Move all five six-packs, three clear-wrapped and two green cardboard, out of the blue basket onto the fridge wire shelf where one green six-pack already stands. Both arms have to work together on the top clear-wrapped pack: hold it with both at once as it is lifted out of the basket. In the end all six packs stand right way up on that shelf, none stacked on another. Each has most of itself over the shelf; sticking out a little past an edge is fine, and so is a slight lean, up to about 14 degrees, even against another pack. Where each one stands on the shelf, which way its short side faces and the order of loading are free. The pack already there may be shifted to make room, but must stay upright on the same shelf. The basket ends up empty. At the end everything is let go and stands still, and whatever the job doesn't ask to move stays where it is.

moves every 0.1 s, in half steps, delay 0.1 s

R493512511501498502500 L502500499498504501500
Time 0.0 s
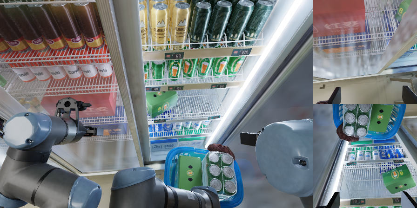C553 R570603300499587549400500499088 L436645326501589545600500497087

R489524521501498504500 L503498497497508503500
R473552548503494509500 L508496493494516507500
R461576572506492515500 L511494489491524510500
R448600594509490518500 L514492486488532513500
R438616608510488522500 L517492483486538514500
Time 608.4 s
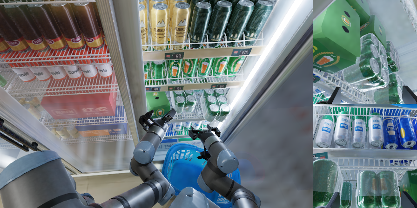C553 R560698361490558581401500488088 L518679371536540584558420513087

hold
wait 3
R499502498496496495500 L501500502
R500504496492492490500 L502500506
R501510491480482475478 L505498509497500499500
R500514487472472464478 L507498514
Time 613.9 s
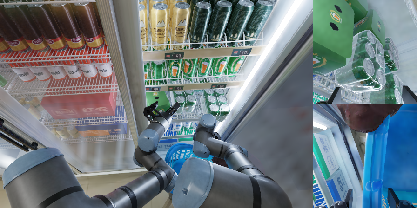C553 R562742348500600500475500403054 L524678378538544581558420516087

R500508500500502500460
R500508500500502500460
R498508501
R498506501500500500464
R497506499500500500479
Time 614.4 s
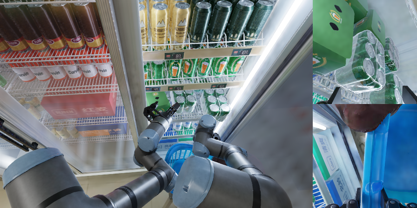C553 R562743348500600500474500403026 L524678378538544581558420516087

R497508499500500500487
R499508498500500500487
R499508496500500500487
R499506496
R498506494
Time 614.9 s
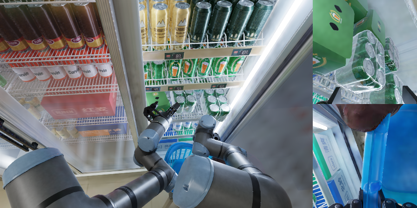C553 R562744348500600501474501403023 L524678378538544581558420516087

R498506494
R498506494
R498506494
R497506493
R497506493
R497506493
R497506493
R497506493
R497506493
R497506493
R497506493
R497506493
R497506493
R495506493
R495506491496496501490
R492506490496494501490
R489506489496490501490
R489506487496490501490
R489506487496490501490
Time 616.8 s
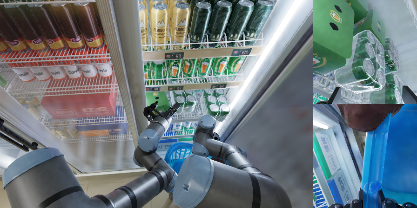C553 R562744349501600501476501403023 L524678378538544581558420516087

R487506488496490501490
R487506488498490501490
R489506487498492501490
R500500500500500500490
hold
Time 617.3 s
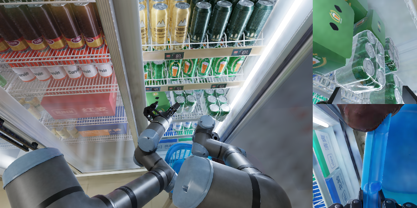C553 R561744348501600501480501402023 L524678378538544581558420516087

R503490501
R503488501
R503486501
R503488503
R503490503
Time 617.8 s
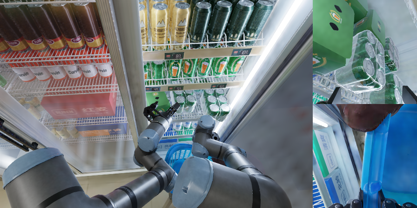C553 R561743347501600500480500402022 L524678378538544581558420516087

R503492503500500500514
R501494504
R501494504
R501496504
R501498502500500500496
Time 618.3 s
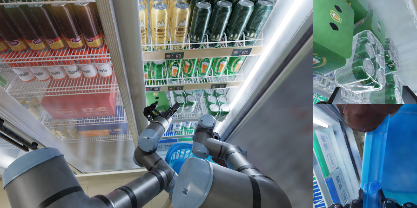C553 R561742348501600500479500402030 L524678378538544581558420516087

R500500500500500500486
R499502498500500500486
R499502498500500500486
R499502498500500500495
hold
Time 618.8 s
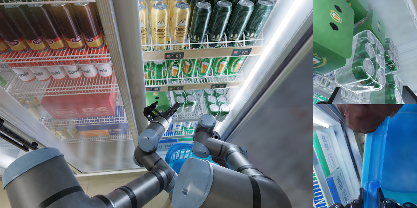C553 R561742348501600500480500402022 L524678378538544581558420516087

hold
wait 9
R497500499500498500487
R497500497500498500487
R494500496500494500487
R492500495500494500490
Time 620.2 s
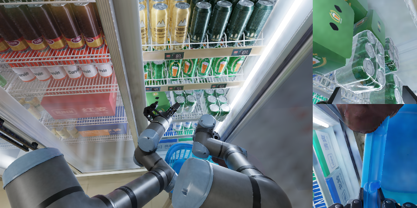C553 R561742348501600500480500402022 L524678378538544581558420516087

R492498495500492500490
R492498495500494500490
R492498496500494500490
R492498496500494500490
R492498496500494500490
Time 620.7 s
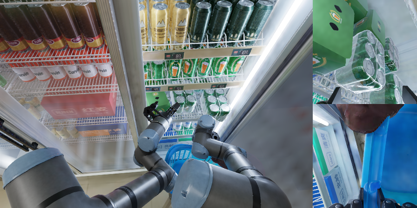C553 R560742347500600500483500401022 L524678378538544581558420516087

R492498496500494500490
R494498496
R494498496500494500490
R494498496
R492498496500494500490
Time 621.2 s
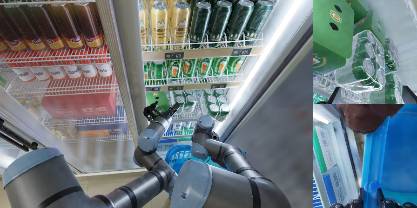C553 R559742346500600500486500401022 L524678378538544581558420516087

R492498496500494500490
R493498498
R495498498500494500490
R495498498500494500490
R495498498
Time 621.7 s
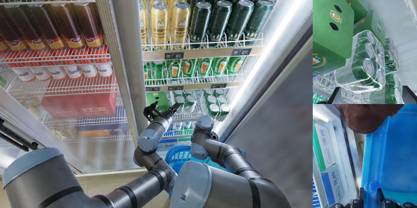C553 R558742346500600499489499401022 L524678378538544581558420516087

R496498500
hold
hold
hold
R500498500500500500536
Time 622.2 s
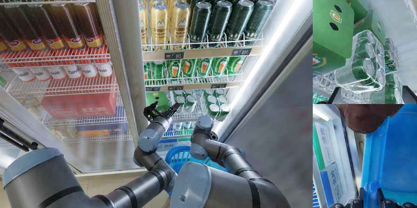C553 R558742345500600499490499400022 L524678378538544581558420516087

R500498500500500500536
R500500500500500500536
R500500500500500500536
R500500500500500500530
R500500500500500500514
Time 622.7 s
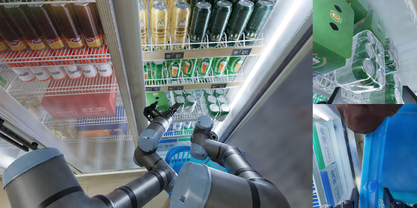C553 R558742345500600499490499400049 L524678378538544581558420516087

hold
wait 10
R500486500500500500509
R500474500500500500509
R500446500500500500509
R501422502500500500509
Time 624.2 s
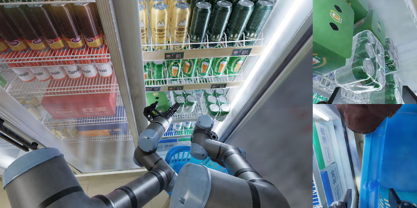C553 R558741345500600499490499400059 L524678378538544581558420516087

R501414502
R500412500
R500434500
R500456500
R500474500
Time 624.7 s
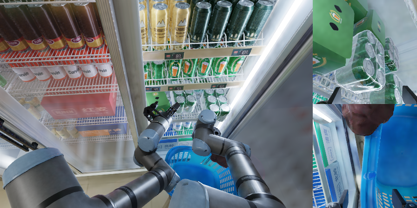C553 R558729346500600499490499400066 L524678378538544581558420516087

R500488500
R500494500
hold
hold
R500504500
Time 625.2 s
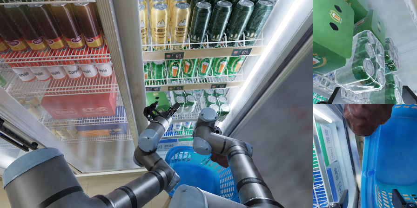C553 R558726346500600499490499400066 L524678378538544581558420516087

R500506500
R500506500
R500506500
R499504498
hold
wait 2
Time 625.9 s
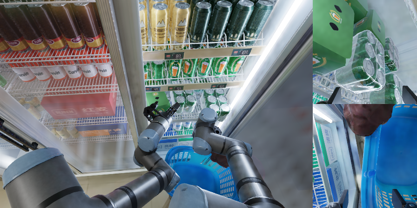C553 R558727346500600499490499400066 L524678378538544581558420516087

hold
hold
hold
hold
hold
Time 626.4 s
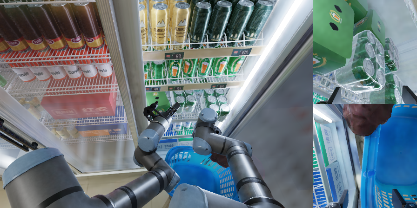C553 R558727345500600499490499400066 L524678378538544581558420516087

hold
hold
hold
hold
hold
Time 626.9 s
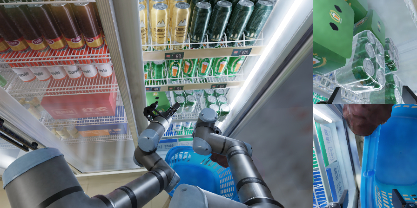C553 R558727345500600499490499400066 L524678378538544581558420516087

done
